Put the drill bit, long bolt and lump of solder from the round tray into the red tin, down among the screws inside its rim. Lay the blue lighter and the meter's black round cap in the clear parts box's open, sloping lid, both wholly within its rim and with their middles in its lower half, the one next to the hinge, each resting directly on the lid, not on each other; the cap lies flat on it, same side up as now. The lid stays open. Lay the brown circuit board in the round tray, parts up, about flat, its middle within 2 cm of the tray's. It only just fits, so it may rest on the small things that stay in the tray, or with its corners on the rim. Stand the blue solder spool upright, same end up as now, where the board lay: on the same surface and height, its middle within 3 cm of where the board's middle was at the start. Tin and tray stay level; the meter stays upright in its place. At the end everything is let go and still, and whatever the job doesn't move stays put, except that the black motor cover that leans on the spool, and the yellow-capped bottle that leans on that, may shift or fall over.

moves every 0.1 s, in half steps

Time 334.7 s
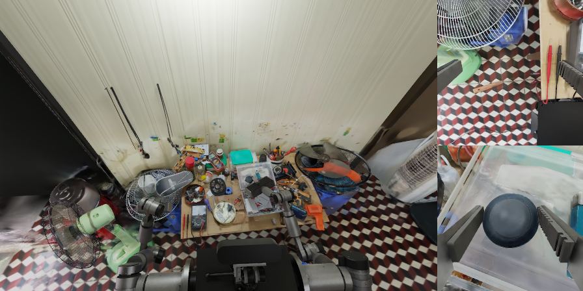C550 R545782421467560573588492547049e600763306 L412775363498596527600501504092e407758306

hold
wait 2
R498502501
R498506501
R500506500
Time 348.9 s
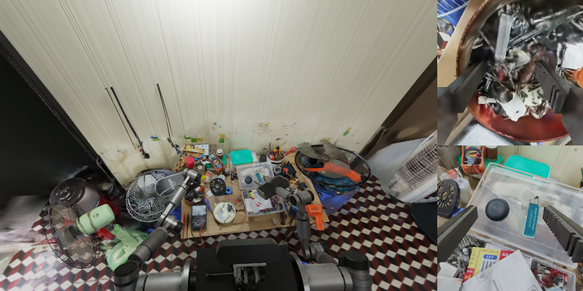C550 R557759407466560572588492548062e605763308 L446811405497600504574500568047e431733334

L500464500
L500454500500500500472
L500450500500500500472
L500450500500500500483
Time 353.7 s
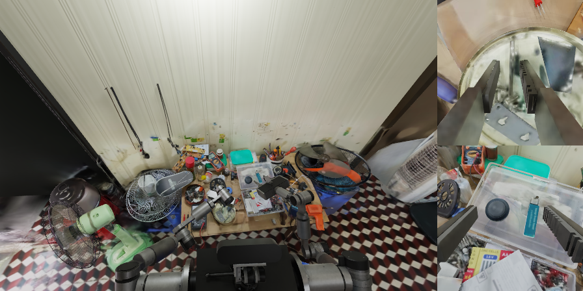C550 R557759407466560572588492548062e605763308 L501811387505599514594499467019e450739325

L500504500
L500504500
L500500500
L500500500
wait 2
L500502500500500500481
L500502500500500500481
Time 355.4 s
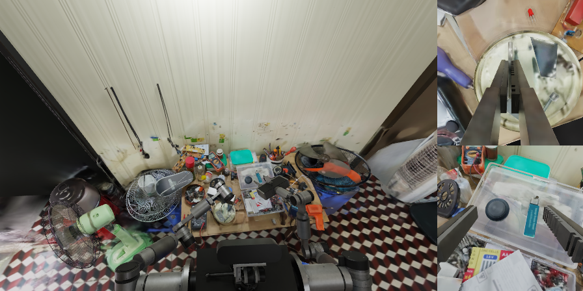C550 R557759407466560572588492548062e605763308 L501800387505599514594500467003e450738327

L500490500
hold
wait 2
L473508514e485500506
L404524546496500501497e447502518
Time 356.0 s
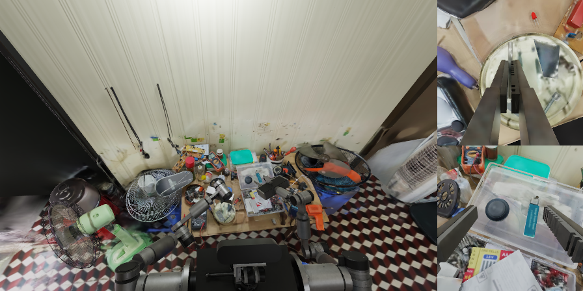C550 R557759407466560572588492548062e605763308 L496801389506599513594499466003e446737328

L329532574494498502497e409502525
L294520588500494500497e388498525
L303504578504494500497e391494517
L365496550e429492510
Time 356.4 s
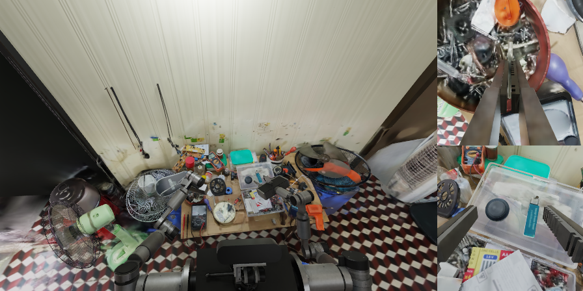C550 R557759407466560572588492548062e605763308 L456805406504599513595500469003e427737332

L448496520e474494503
L491500504
hold
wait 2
L500512500
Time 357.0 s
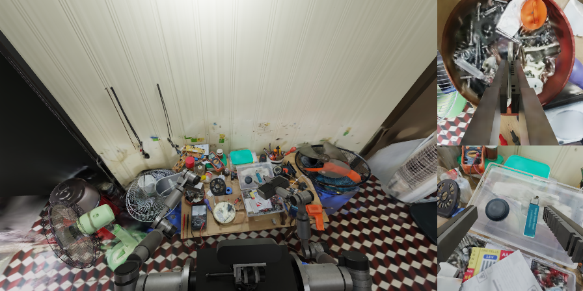C550 R557759407466560572588492548062e605763308 L453804407504599514595500469003e424736332

L500524500
L500526500499498498497
L502526499
L502524499
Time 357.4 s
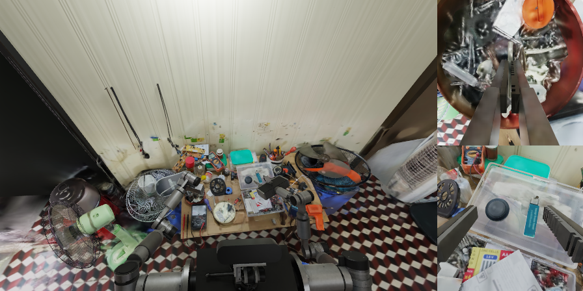C550 R557759407466560572588492548062e605763308 L453810408505599513595499470003e424737332

L499520498
L499510498500500500514
L500502500500500500513
L500500500500500500507
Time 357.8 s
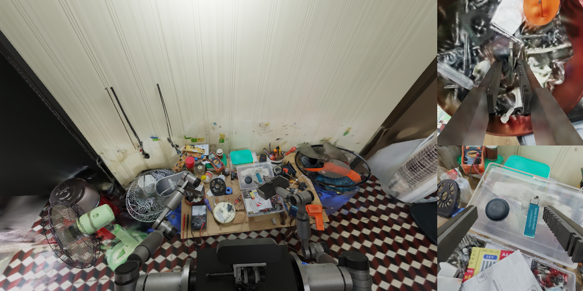C550 R557759407466560572588492548062e605763308 L453812407505599513595499470015e424738332

hold
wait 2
L500482500
L500464500
L501456502
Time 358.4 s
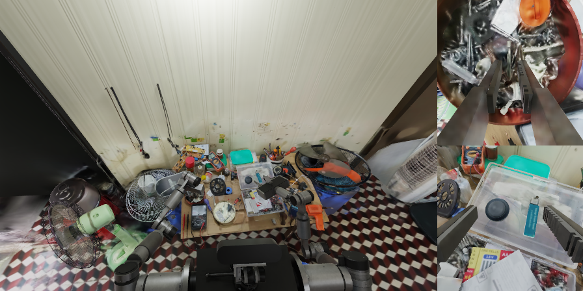C550 R557759407466560572588492548062e605763308 L453807407505599513595499470015e424737332

L500452500
L498450501
L498450501
L500470500
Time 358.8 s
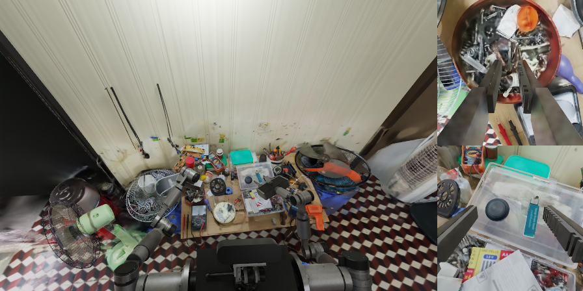C550 R557759407466560572588492548062e605763308 L453797407505599513595499470015e424735334

L500494500
hold
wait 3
L528510483499506503500e513508495
L595534441493522505500e548522484
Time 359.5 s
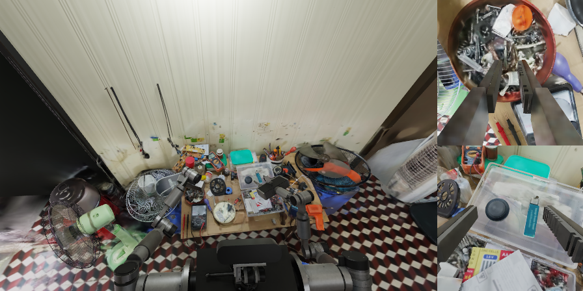C550 R557759407466560572588492548062e605763308 L458798404504599512594501466015e427736332

L668552390489540506500e584534468
L710548353489550506500e605536456
L708528343493550503500e607528449
L675506362496542500500e593518452
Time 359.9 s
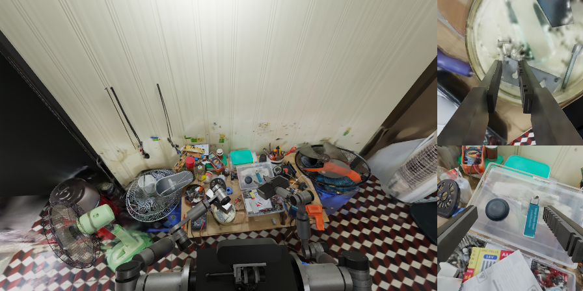C550 R557759407466560572588492548062e605763308 L500806374503600504576500435015e446742325

L608496411499526498500e558508468
L542496465499510498500e520504486
L508500493
hold
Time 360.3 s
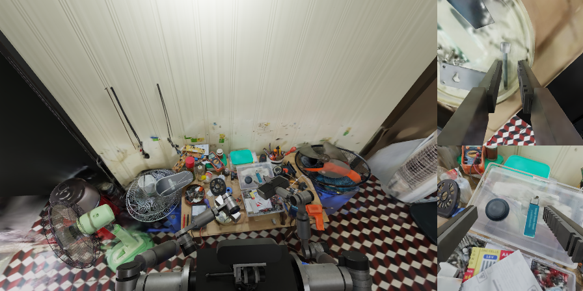C550 R557759407466560572588492548062e605763308 L510806366505600503571499430015e453743321

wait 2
L494510502
L490522502503498501500
L490522502
L496516500
